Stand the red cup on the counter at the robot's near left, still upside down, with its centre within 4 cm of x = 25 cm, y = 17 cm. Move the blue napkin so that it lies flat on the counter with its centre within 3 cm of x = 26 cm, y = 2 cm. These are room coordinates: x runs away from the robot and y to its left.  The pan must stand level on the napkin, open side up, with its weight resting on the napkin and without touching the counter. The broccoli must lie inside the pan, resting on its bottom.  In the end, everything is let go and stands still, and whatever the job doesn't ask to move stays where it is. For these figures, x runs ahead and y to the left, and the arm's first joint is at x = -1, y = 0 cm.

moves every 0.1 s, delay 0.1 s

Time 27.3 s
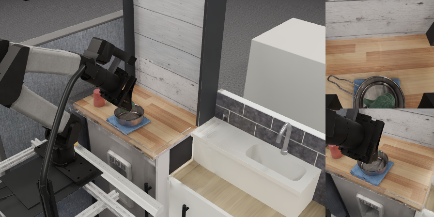C534 R470666506555565552569500427039

R501497501
R501498500
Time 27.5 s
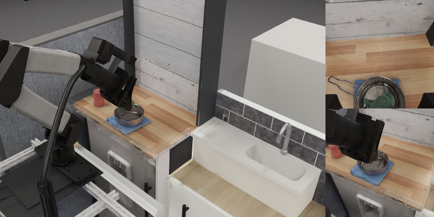C534 R470666506556564553568501427039

hold
hold
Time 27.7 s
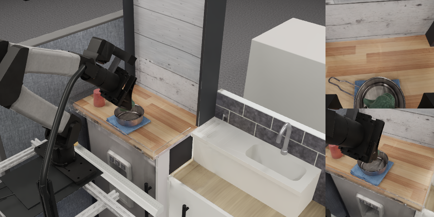C534 R470666506556564553568501427039

hold
hold
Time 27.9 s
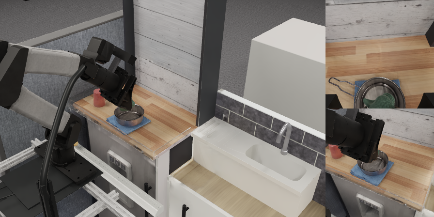C534 R470666506556564553568501427038

R502509500
R503518501498500501490
R503524500497500502490
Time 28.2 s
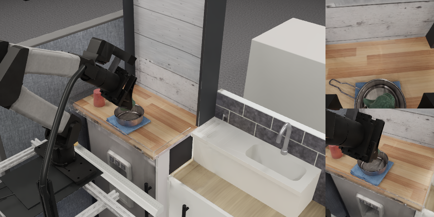C534 R471667507557562554568502427038

R502526499496499502490
R501520499497499502490
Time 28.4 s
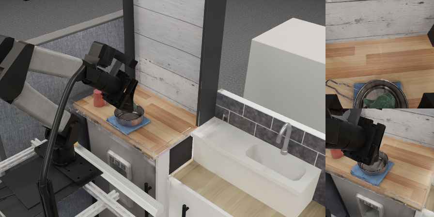C534 R471671507557562553567502426038

R501517500497499501490
R501512501
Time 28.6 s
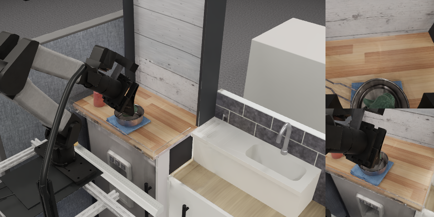C534 R472673508557562553567502426038

R500510500498498501490
R500507499498498501516
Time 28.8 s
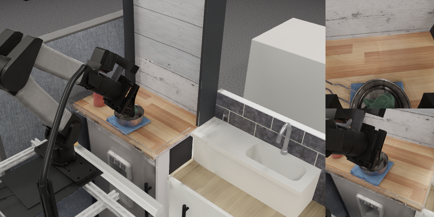C534 R472674508557562553567502426038

R499506499498498501516
R503493506501498499514
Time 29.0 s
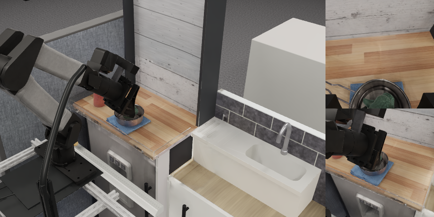C534 R472674508557562553567502426056

R507481512505498497500
R508465514506498496500
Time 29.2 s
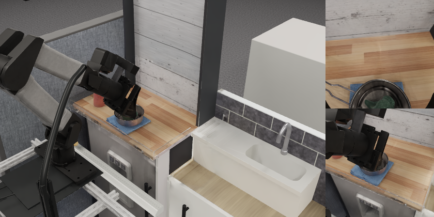C534 R472674508557562553567502426054

R508449515507498495500
R506432511507498495520
